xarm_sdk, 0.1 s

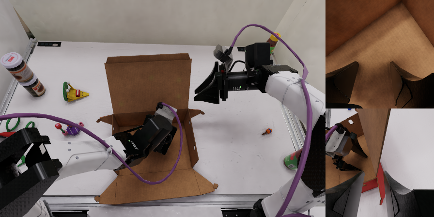R 367 -134 175, 11 96 -26, 93 -19 -32, 34. L 280 -15 21, 64 -37 -68, -50 -86 0, 57. Camera -1 5 702, 51 -4 -86, -2 -100 4
right.set_servo_cartesian([366.9, -134.3, 175.1, -129.4, -65.7, 30.2])
right.set_gripper_position(323)
left.set_servo_cartesian([280.5, -15.1, 21.2, 179.8, -47.5, -30.1])
left.set_gripper_position(548)

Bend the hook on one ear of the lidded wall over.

right.set_servo_cartesian([368.4, -160.6, 158.0, -134.0, -60.5, 29.4])
right.set_gripper_position(258)
left.set_servo_cartesian([269.7, -4.5, 2.8, 181.3, -43.3, -31.6])
left.set_gripper_position(546)
